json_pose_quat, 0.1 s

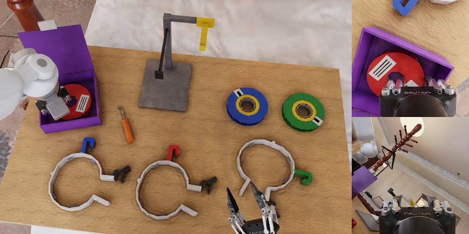R 372 -141 303, 76 53 38, 19 -74 64, 61. L 581 408 117, 18 18 -97, -71 70 0, 43. Camera 151 -32 1072, 44 7 -90, 17 -99 0
{"right": {"position": [0.372, -0.141, 0.303], "rotation": [0.068, 0.431, 0.354, 0.827], "gripper": 0.061}, "left": {"position": [0.581, 0.408, 0.117], "rotation": [0.119, -0.385, 0.914, 0.049], "gripper": 0.043}}

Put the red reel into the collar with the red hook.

{"right": {"position": [0.375, -0.125, 0.305], "rotation": [0.058, 0.392, 0.385, 0.834], "gripper": 0.060}, "left": {"position": [0.581, 0.408, 0.147], "gripper": 0.000}}
